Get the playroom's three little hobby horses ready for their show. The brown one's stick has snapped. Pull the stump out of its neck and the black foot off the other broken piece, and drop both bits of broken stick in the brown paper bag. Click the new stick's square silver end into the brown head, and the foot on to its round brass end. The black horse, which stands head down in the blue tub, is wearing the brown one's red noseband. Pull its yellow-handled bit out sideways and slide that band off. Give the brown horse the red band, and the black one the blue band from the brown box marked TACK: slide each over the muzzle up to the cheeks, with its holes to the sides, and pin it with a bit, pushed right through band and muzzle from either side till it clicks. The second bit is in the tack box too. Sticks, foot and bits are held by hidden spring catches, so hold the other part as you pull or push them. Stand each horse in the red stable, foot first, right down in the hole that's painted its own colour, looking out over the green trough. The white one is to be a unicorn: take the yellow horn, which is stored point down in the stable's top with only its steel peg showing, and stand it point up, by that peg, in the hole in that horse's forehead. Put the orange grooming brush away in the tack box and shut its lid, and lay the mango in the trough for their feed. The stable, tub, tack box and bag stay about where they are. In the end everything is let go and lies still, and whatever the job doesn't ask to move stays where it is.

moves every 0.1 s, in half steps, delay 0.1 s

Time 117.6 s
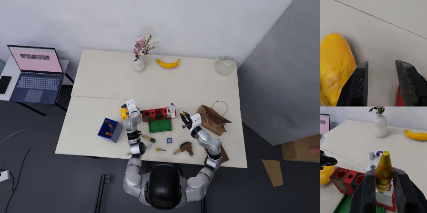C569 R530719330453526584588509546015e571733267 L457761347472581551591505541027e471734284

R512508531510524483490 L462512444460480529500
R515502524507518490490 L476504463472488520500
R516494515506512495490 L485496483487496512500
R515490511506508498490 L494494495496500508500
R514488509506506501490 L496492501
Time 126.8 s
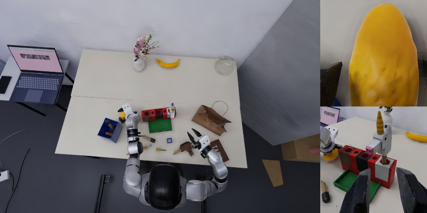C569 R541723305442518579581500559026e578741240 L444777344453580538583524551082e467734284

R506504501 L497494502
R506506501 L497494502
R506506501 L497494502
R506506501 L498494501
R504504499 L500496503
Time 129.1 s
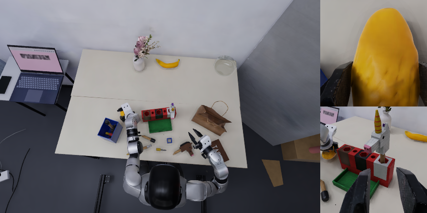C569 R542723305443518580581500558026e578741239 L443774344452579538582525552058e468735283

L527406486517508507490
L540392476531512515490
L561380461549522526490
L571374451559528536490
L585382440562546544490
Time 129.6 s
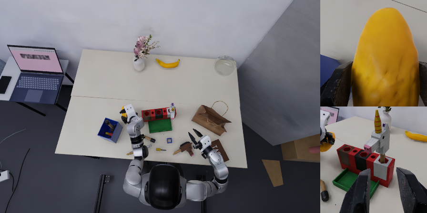C569 R542723305443518580581500558026e578741239 L452754337448562559584525549058e471743277

L593390435561560547490
L603430435546584546490
L611466434532596544490
L600514444511600542490
L600542454497602537490
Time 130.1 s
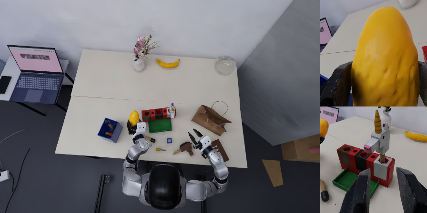C569 R542723305443518580581500558026e578741239 L468741324478522595587548509058e455749263

L604560476483600535490e371408472
L601560493479594532490
L608562516470590537490
L606562530466584542490
L592556535466572542490
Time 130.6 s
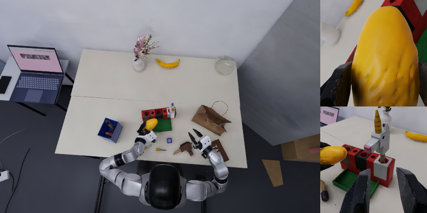C569 R542723305443518580581500558026e578741239 L493753323540541582550565443058e436733264

L574556533468558541490
L546540526477536529490
L525524521486520518490
L505510516495506506490
L502494513
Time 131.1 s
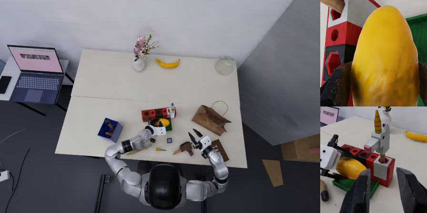C569 R542723305443518580581500558026e578741239 L504762326550564558515560421058e442726277

L499486513
L501484514504498495490
L501482514505498496490
L499482516505496496490
L499482513505496496490
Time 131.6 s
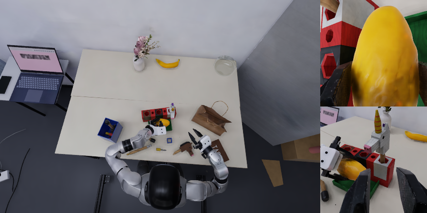C569 R542723305443518580581500558026e578741239 L504762327551564558515560421058e443726278

L499488508
L501494504
hold
hold
hold
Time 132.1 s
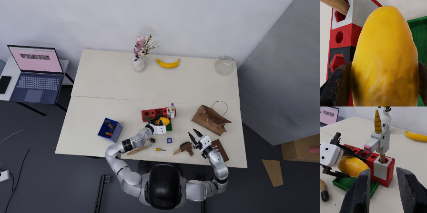C569 R542723305443518580581500558026e578741239 L504760328551563559516561422058e443726278

hold
L501508502502500499490
L502516503502500496490
L504530502
L504538499500500497490
L504530499
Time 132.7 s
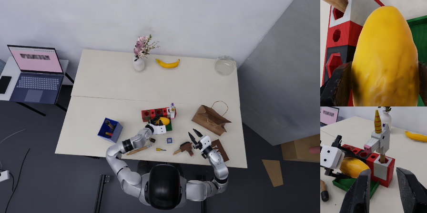C569 R542723305443518580581500558026e578741239 L504764329551561561518561423058e443728277

L502526499
L500524497
L501526494
L501524494
L504518495
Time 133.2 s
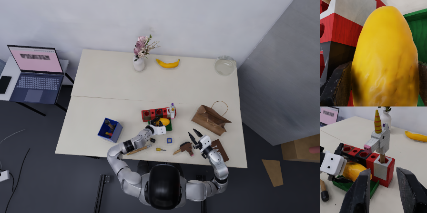C569 R542723305443518580581500558026e578741239 L504768329551560561519562424058e444730276

L502518496
L503520493
L501520494
L503514493
L501508494
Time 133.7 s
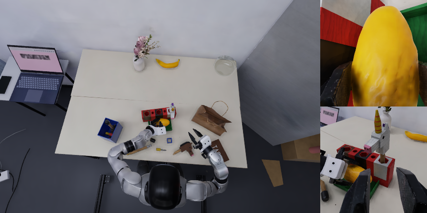C569 R542723305443518580581500558026e578741239 L504770330551560561519562424058e445732276

L503506493
L503508493
L501508494
L501506494
L500502497
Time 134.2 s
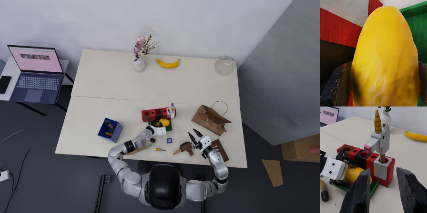C569 R542723305443518580581500558026e578741239 L504771329551560561518562423058e445732276

hold
hold
hold
L502500499502500499514
L502500499502500499512
L500500500502500499510
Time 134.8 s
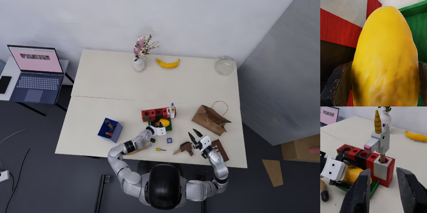C569 R542723305443518580581500558026e578741239 L504771329552560561519562424068e445732276

hold
hold
hold
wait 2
L500490500
L500480500
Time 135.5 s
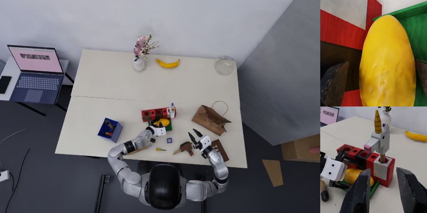C569 R542723305443518580581500558026e578741239 L504771329552560561518562424068e444731276

L498446494495498496500
L497414490491496491500
L490386470481488477500
L487378448470482465500
L473378426462474451500
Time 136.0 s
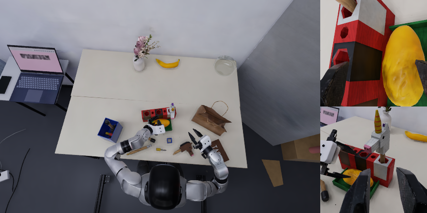C569 R542723305443518580581500558026e578741239 L502753326553559560530553421068e439727273

L459386413460470445500
L435410407465466441500
L417424407472466444500e439512386
L398450418482466449500e452534352
L391456431495466452500
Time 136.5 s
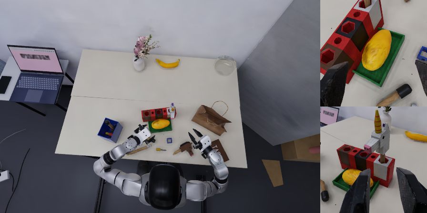C569 R542723305443518580581500558026e578741239 L486740306560554559565509425068e431728254

L368472455506464461500
L356482471513462471500
L343496491511462482500
L342500501511466487500
L344494520514468492500
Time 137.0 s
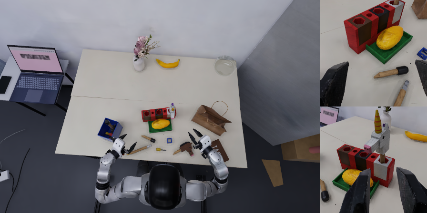C569 R542723305443518580581500558026e578741239 L456737299553537576583494445068e433738228

L346492530515470494500
L368488536514476499500
L387486535513480501500
L426494524507488500500
L453500514503494500500
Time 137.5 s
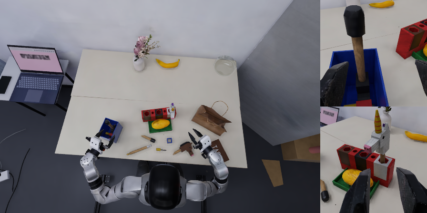C569 R542723305443518580581500558026e578741239 L429733307538526589592498461068e432737228

L481504504
L494504502
L502506499
L502506499
L502504499
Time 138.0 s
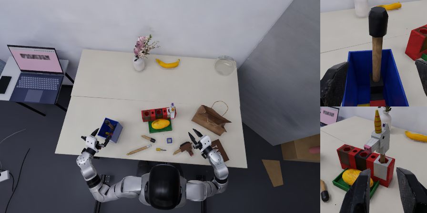C569 R542723305443518580581500558026e578741239 L427733307537526589592499462068e431737230

L502504499
L502504499
L500504497
hold
hold
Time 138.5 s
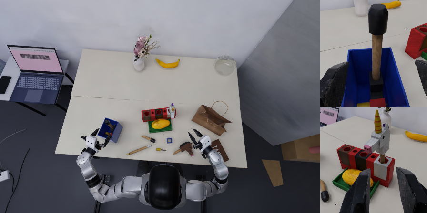C569 R542723305443518580581500558026e578741239 L427734307537527589592499462068e431736230

hold
hold
L506508518502492499481
L510518535502486499481
L520524552502488499489
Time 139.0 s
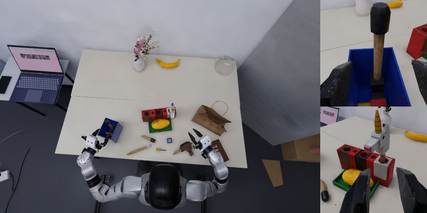C569 R542723305442518580581500558026e578741239 L427735310534526591594499465051e431737231

L525526558500492500500
L522522551
L517520540
L509516526
L509508519
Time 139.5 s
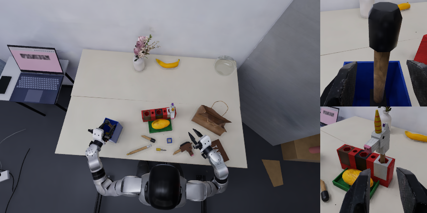C569 R542723305442518580581500558026e578741239 L431739320531526591595498468050e432740237

L505502511
L505498506
L502498503
L502496503
L502496503
L502496503
hold
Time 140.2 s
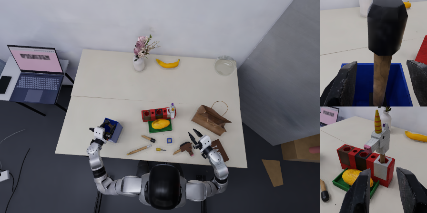C569 R542723305442518580581500558026e578741239 L432740321531526591595498468050e433741238

hold
hold
L500500500500500500460
L502500499500500500460
L500500500500500500463
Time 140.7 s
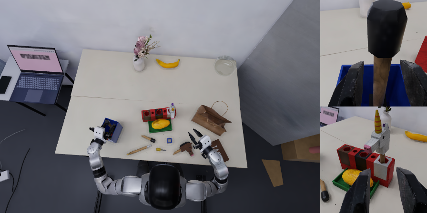C569 R542723305442518580581500558026e578741239 L432740321531526592595498468017e433741239

L502500499500500500483
L502500499500500500487
L502500499500500500487
L502500499500500500487
hold
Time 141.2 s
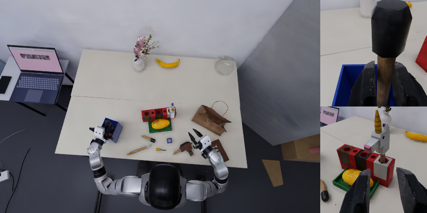C569 R542723305442518580581500558026e578741239 L432740321531526592595499469014e433741239

hold
hold
hold
R507498510503504498526 L500492500
R516496518505510494526 L500486500
R542488548515528484515 L498462501
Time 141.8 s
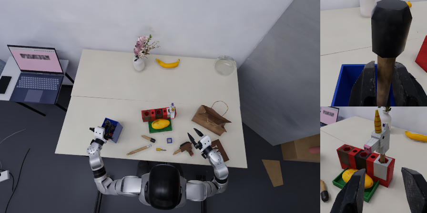C569 R542723306444518581582499557050e578740240 L431740321530527592595499469014e432739239

R565480572524542475500 L501440502
R586466591536556461500 L501418502
R594456595544560451500 L503410500
R586440581554560441500 L502404499
R574428568560556437500 L502406499
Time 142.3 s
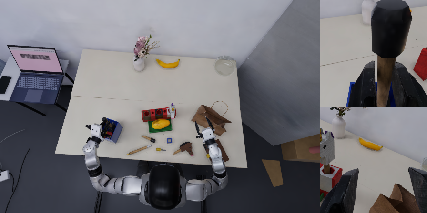C569 R559716324481506598591463519051e579738245 L432723321530527592595501469014e428732243

R540416545565544430500 L499408498
R517410530568536426500 L494410499
R479414508568522421500 L497412500
R452418495570512419500 L497414500500502493490
R418438478568498416500 L522438499495512484490
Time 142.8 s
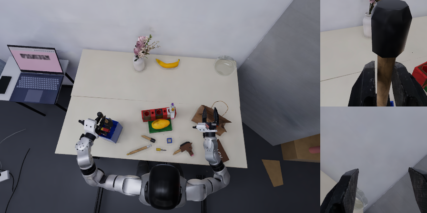C569 R562700330497464593557423472051e581733248 L432702321530526592595501469014e425719249

R398456468565488416500 L541464502488520474490
R380490454559476415500 L581502503481536457490
R371512445553468417500 L606528502475548449490
R374546438544460421500 L626548500471558440490
R380566434536456424500 L632554501470560438490
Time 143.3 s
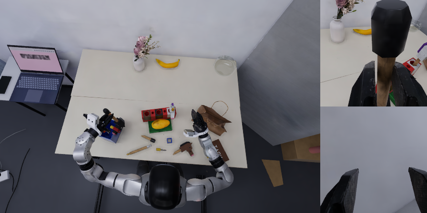C569 R538699321452444568515419444051e583728250 L449702322560522577579471446014e427716255

R399592430526452427500 L633552500471562437490
R414604426519452431500 L635550498473562438490
R438616424510452436500 L632546498473560438490
R452620421505452439500 L632540498473560438490
R471608430501458447500 L610532499477552448490
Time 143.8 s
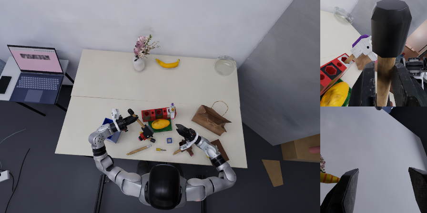C569 R521722306411474537496423436051e584725250 L479714322592497538526431432014e434728266

R481594440497464455500 L592528500481544457490
R491562460499476471500 L558520502490528473490
R494538475499484481500 L538510502494518482490
R496512488501492492500 L518498501499508491490
R498500497 L510492500501504494490
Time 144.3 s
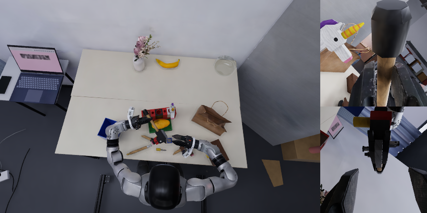C569 R518737297402496521490423438051e585723250 L492719322596480520497422437014e442735272

R500494500 L504488499
R500492500 L504488499
R498492501 L504488499
R498492501 L504488499
R498492501 L504490499
R498494501 L502492499
